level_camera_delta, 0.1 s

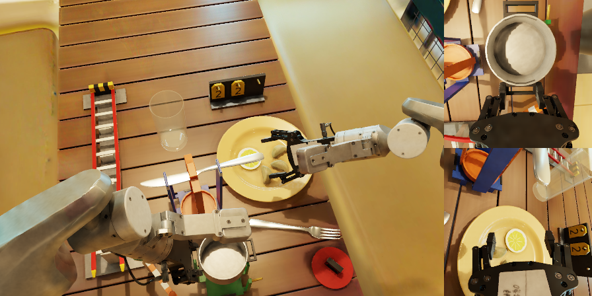R 104 686 369, -83 54 14, -22 -54 81, 67. L -50 658 158, 32 95 6, 18 1 -98, 39. Camera 809, 0 87 50, 100 0 0

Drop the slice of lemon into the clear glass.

R493514511485511496501 L499499500500500500487
